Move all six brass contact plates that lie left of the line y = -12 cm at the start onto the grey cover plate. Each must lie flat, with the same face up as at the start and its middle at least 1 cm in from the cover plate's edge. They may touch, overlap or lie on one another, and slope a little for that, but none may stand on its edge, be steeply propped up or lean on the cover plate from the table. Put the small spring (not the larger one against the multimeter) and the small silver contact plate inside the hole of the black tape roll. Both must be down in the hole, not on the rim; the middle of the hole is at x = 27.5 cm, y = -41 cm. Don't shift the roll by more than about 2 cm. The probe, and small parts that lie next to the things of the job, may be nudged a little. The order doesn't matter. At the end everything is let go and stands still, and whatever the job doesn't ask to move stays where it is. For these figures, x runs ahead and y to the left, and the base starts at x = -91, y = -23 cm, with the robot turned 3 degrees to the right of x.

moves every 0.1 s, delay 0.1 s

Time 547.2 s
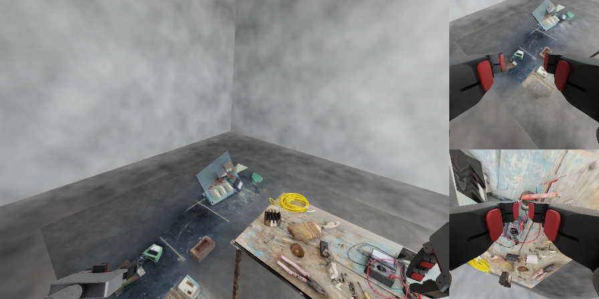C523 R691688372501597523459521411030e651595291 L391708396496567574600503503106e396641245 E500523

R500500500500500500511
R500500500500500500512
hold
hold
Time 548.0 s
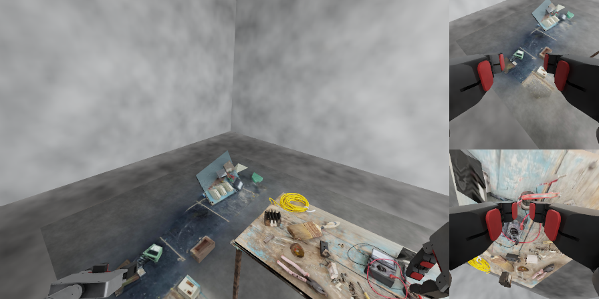C523 R691688372501597523459521411037e651595291 L391708396496567574600503503106e396641245 E500523

R500500500500500500506
R500500500500500500511
hold
hold
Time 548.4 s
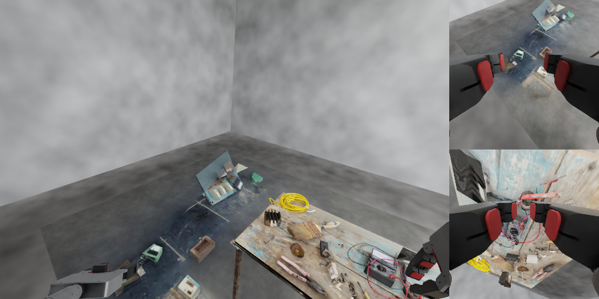C523 R691688372501597523459521411041e651595291 L391708396496567574600503503106e396641245 E500523

hold
R500500500500500500511
R500500500500500500509
hold
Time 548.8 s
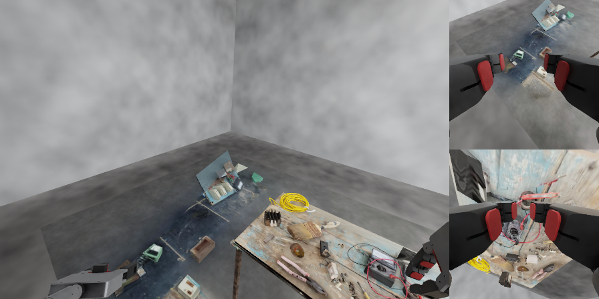C523 R691688372501597523459521411041e651595291 L391708396496567574600503503106e396641245 E500523

hold
R500500500500500500514
R499495500500501499540
R498489500501502498540
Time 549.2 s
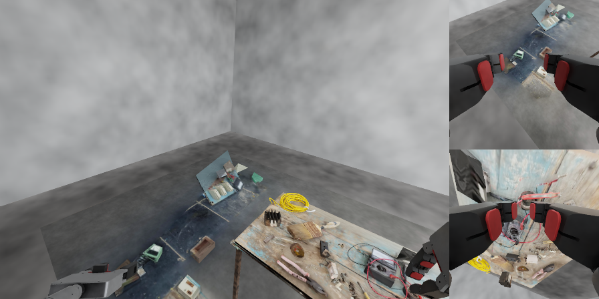C523 R691688373501597523458522412057e651595291 L391708396496567574600503503106e396641245 E500523

R496488500501503497538
R495489499500504497526
R494488499500503497506
R496491499501502498500
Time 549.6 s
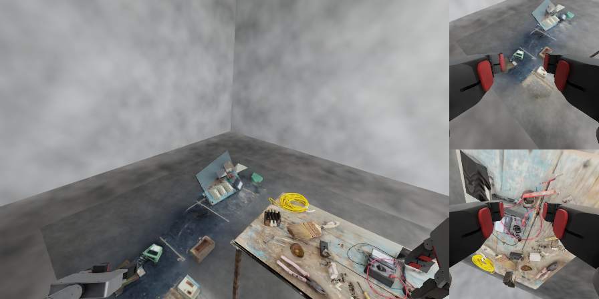C523 R690682373507597524455524414106e650599289 L391708396496567574600503503106e396641245 E500523

R494493500501503498500
R491492499500504497500
R489491500500503497500
R493495500
